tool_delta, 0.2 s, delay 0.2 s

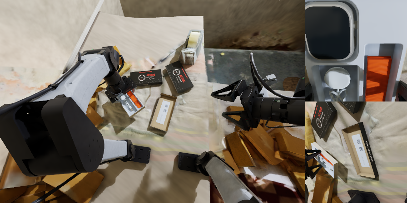R 204 353 118, -55 75 38, 55 66 -51, 98. L -175 480 224, 1 100 -3, 79 1 61, 86. Camera 565, -7 93 36, 100 8 0

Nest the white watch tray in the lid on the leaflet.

R500500500500500500501 L449536488509505540495
